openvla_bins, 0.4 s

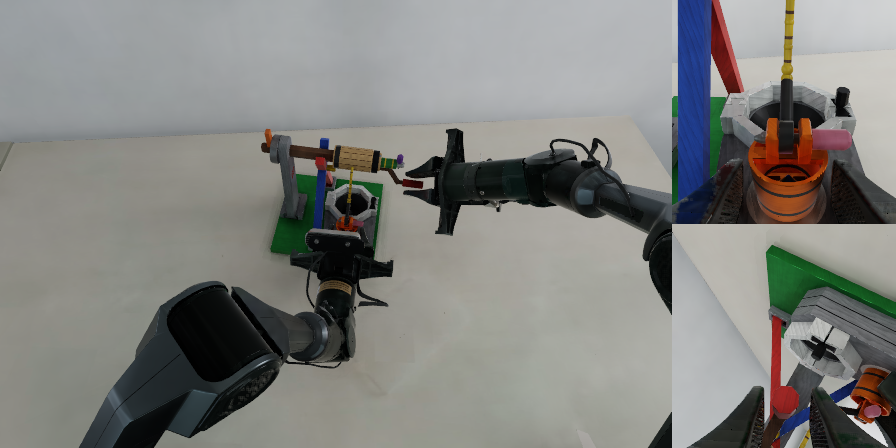R 130 -66 746, -66 -3 75, -12 99 -7, 27. L 18 18 773, 12 -63 77, 99 11 -7, 49. Camera 714, 0 -56 -83

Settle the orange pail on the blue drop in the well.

147 130 107 128 128 128 70 124 147 108 128 127 128 127
